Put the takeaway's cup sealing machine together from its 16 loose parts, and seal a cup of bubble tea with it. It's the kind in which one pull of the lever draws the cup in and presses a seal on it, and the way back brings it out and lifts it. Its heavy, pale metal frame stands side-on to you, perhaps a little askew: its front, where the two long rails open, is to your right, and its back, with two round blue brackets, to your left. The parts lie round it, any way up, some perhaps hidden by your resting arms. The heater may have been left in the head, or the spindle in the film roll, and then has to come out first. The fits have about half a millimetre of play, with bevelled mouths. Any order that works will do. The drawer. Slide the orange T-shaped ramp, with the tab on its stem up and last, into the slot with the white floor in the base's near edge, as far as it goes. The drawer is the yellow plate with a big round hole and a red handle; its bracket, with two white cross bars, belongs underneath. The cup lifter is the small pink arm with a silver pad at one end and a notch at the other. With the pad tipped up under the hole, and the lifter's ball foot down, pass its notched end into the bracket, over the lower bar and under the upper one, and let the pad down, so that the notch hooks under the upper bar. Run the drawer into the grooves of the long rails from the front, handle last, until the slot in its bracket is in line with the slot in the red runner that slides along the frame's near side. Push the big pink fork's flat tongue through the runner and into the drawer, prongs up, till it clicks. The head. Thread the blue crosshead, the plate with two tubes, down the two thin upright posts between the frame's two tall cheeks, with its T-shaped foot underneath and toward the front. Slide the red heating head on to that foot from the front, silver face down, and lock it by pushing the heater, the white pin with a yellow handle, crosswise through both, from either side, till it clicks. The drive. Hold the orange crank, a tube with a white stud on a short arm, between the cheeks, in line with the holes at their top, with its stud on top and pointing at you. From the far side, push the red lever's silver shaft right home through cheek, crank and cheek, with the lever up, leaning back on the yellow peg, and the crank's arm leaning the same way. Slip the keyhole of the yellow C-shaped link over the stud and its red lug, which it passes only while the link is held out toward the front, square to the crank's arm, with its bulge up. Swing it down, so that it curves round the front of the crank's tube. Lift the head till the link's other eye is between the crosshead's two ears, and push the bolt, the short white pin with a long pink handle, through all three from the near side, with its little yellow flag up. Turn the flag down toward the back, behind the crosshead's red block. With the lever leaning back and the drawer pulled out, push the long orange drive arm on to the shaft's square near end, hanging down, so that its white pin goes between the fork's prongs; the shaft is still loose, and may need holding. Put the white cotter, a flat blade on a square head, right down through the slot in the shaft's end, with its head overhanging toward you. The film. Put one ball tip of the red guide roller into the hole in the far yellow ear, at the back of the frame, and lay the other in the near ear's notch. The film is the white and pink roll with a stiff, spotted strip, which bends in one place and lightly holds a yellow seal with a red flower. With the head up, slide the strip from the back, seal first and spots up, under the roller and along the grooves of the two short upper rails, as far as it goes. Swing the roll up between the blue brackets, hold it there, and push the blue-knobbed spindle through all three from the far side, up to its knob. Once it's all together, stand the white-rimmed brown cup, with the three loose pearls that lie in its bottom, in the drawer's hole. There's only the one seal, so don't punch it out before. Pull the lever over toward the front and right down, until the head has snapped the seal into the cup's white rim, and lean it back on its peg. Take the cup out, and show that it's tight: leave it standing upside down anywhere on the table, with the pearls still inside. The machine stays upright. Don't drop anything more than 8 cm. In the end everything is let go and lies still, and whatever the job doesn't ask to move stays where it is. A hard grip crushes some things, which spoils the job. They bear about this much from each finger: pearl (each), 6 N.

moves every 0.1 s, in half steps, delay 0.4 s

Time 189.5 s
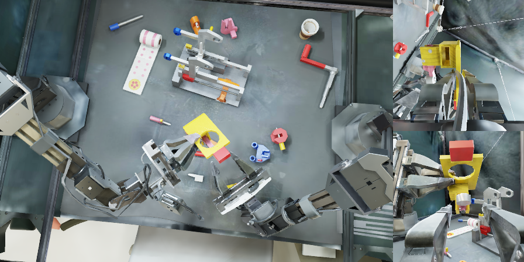C579 R517685271447458573581499558040 L505671281582503556477410538007

R518488500474502481500 L531510533508488503495
R520484500470502477500 L513500511
R520478498465500475494 L504498500
R520478498465498473494 L502498498
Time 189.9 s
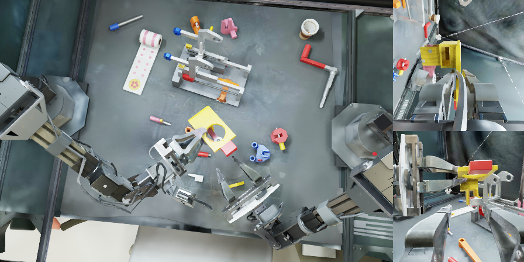C579 R521685267441478578580499560040 L511677288578502563484404523007

R517476504465498473500
R515474507463500474500
R511472509463500476512
R507466511463500476512
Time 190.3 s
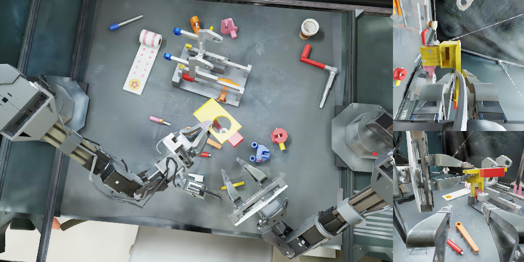C579 R523683266440503580580497560035 L512677290576501565484404521007

R506466516463500476507 L502498498
R502462522462502478500
R500462522462504478500
R498464522463502476500
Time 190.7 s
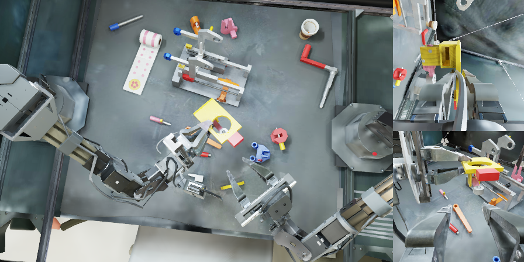C579 R526679265441529575578496562045 L513677290576501565483404521007

R498464522463502476500
R498466522464502478500
R496468522462502478500
R496468522462502478500
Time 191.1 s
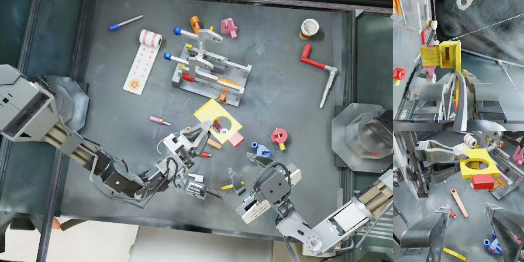C579 R527674268448554566577496563046 L513677290576501565483404521007

R496470522462502478500
R498470522464504478500
R498476520464504478500
R498482520464502478500
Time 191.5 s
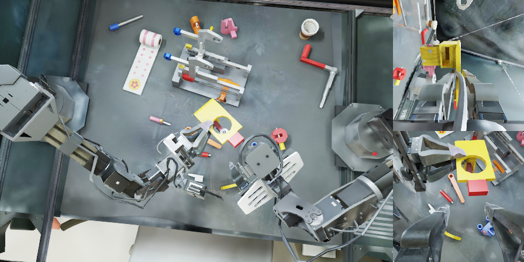C579 R527669270459575552576497565046 L513677290576501565483404521007

R496492521463502476500
R498500518463502474500
R497508514465502473500
R497512514467502475500
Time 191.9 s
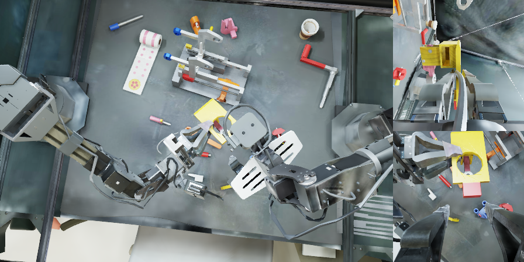C579 R528664273472590534576499565046 L513677290576501565483404521007

R497508510476500484500
R497508508481500488500
R496508504481500490500
R497512506481500488500
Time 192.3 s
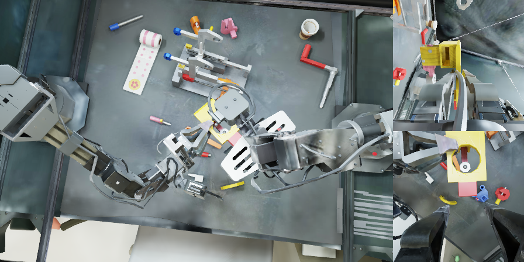C579 R528665275488598515576500565046 L513677290576501565483404521007

R497514510483502488500
R497508508489502493500
R494502505494500499500
R494500503
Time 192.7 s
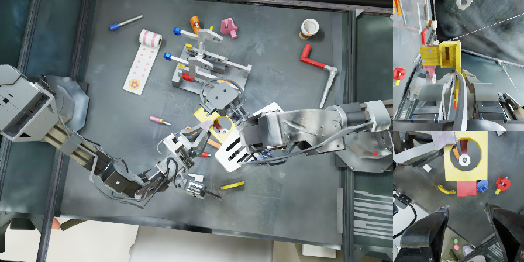C579 R529667276496600504575501566046 L513677290576501565483404521007

R494500505
R492500505
R493500507
R495500507
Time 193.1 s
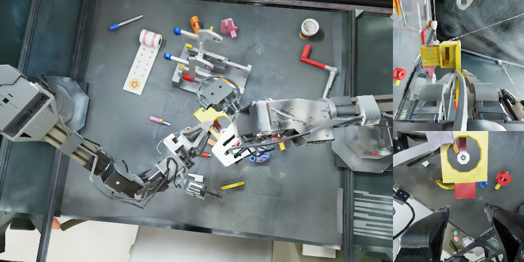C579 R529668276500600500576501565046 L513677290576501565483404521007

R495498507
R493498507
R494500505
R495500507
R495500507
R495500507
R494498505
R495500507
R496498502
R496498502
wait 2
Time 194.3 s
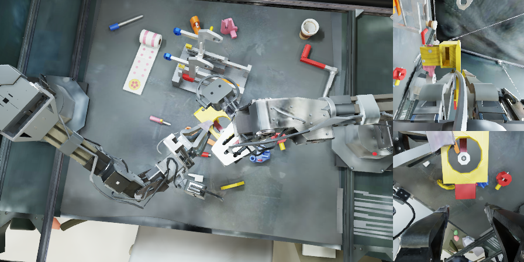C579 R529668277499600499576501565046 L513677290576501565483404521007

hold
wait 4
R500504502
R496508504502498498500
R496510504
